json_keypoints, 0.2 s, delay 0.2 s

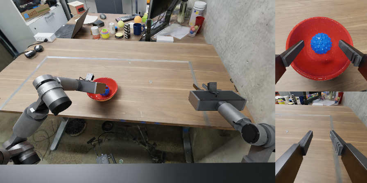R 547 -284 133, 90 -1 -43, -1 -100 1, 35. L 592 189 84, 63 -21 -75, -26 -96 5, 69. Base. Head 0 50. Camera 146 -2 575, 64 0 -77, -1 -100 0
{"right": {"points": [438.2, -282.9, 184.5, 546.9, -256.7, 133.0, 546.4, -311.9, 133.4]}, "left": {"points": [516.4, 214.1, 173.7, 580.3, 146.1, 86.2, 603.3, 231.7, 81.4]}, "base": [0.0, 0.0, 0.000], "head": [0.000, 0.880]}

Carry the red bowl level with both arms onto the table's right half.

{"right": {"points": [437.9, -283.0, 184.6, 546.7, -257.2, 133.1, 546.1, -311.8, 133.5]}, "left": {"points": [516.5, 253.1, 181.5, 588.1, 184.3, 105.6, 599.3, 250.7, 87.9]}}
